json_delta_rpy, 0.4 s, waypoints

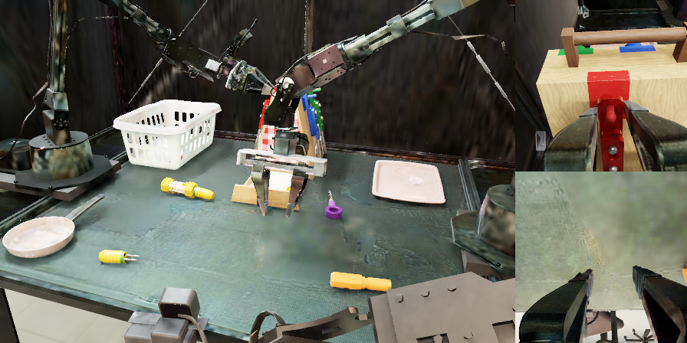R -96 -72 77, -26 0 -97, 1 -100 0, 35. L 310 67 188, 6 -95 -30, -100 -7 0, 22. Camera -727 -251 432, 87 29 -40, 32 -95 0

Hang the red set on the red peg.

{"right": {"position": {"x": 0.0, "y": 0.1, "z": 0.1}, "grip": 0.58}, "left": {"position": {"x": 0.6, "y": -8.9, "z": -2.4}, "rotation": {"roll": -0.1, "pitch": -0.7, "yaw": -0.1}, "grip": 0.00}}
